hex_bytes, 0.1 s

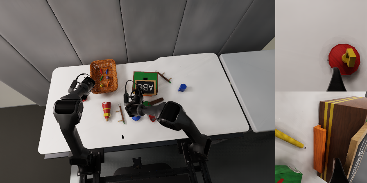R 10 898 464, 22 60 77, 2 -79 61, 39. L -376 899 455, -48 86 13, 26 0 97, 39. Camera 982, -1 88 47, 100 1 0

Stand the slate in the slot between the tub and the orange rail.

7F98357E280A8007FCCDC8008008008008008009BB
